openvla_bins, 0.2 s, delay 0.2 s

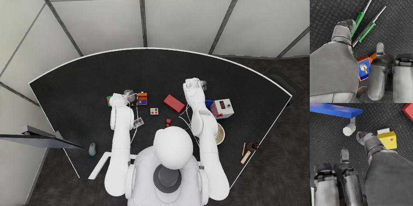R 352 -72 1279, 37 66 66, -68 67 -29, 32, tips -53 -76 197, -50 -116 196, -28 -79 95, -8 -80 88, 11 -86 81. L -229 -46 1353, -37 -13 92, 79 -56 24, 58, tips -56 66 193, -55 136 194, -26 85 90, -5 87 85, 13 92 75. Camera 1293, 0 -40 -92

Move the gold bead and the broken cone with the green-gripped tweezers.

128 128 128 128 128 128 91 128 128 128 128 128 128 128 128 128 128 128 128 128 128 128 128 132 137 128 128 128 127 130 132 128 129 125 128 128 128 128 128 128 128 128 128 128
